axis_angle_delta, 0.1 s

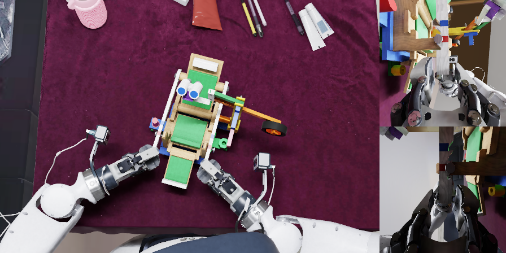R 316 -9 143, 70 72 1, 2 1 -100, 33. L 344 108 143, 50 -86 -3, -3 -5 100, 34. Camera 118 21 1326, 24 0 -97, 2 -100 0

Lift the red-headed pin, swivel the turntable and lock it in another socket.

right position: -2.2 -2.4 -0.2; rotation: -0.03 0.00 -1.00 1.0; gripper: 3.4
left position: -1.6 3.0 -0.1; rotation: 0.88 -0.47 -0.01 1.1; gripper: 3.4
